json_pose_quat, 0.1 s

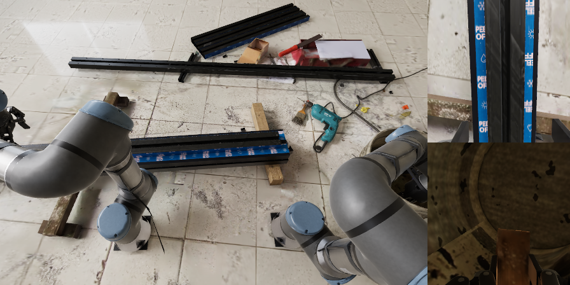R 43 -663 152, -15 30 -94, 13 -94 -32, 36. L 295 702 300, 0 0 -100, 100 6 0, 88. Camera -184 -25 1021, 52 0 -85, -2 -100 -2
{"right": {"position": [0.043, -0.663, 0.152], "rotation": [0.156, -0.983, -0.075, 0.064], "gripper": 0.036}, "left": {"position": [0.295, 0.702, 0.300], "rotation": [0.001, -0.686, -0.728, 0.002], "gripper": 0.088}}

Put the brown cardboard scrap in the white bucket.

{"right": {"position": [0.042, -0.662, 0.102], "rotation": [0.159, -0.982, -0.074, 0.065], "gripper": 0.000}, "left": {"position": [0.295, 0.702, 0.299], "rotation": [0.001, -0.686, -0.727, 0.002]}}
